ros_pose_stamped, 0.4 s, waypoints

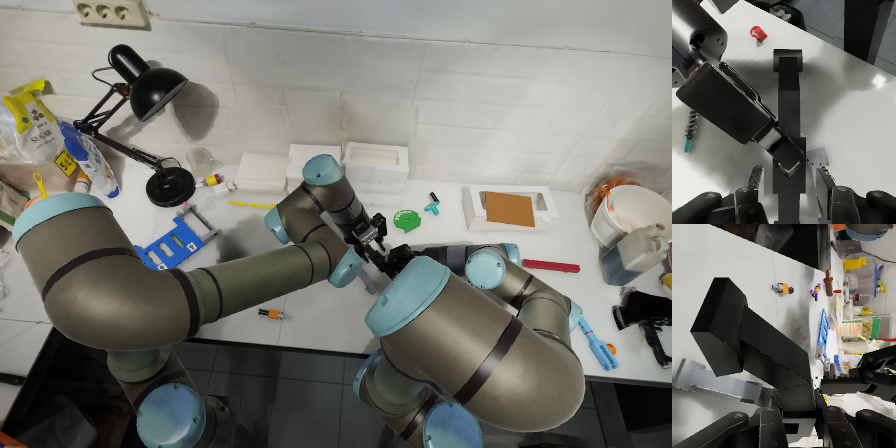R 399 -146 147, 15 88 -44, 7 44 90, 25. L 416 -119 171, -8 -43 -90, -59 74 -30, 46. Camera -96 -38 1053, 56 2 -83, 6 -100 2
right_pose: {position: {x: 0.3988, y: -0.1458, z: 0.1471}, orientation: {x: 0.071, y: 0.846, z: 0.526, w: 0.044}}
right_gripper: {position: 0.0255}
left_pose: {position: {x: 0.4163, y: -0.1186, z: 0.1707}, orientation: {x: 0.297, y: -0.928, z: 0.199, w: 0.108}}
left_gripper: {position: 0.0459}

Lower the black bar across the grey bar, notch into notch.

right_gripper: {position: 0.0001}
left_pose: {position: {x: 0.4146, y: -0.1257, z: 0.1560}, orientation: {x: 0.298, y: -0.928, z: 0.198, w: 0.107}}
left_gripper: {position: 0.0455}
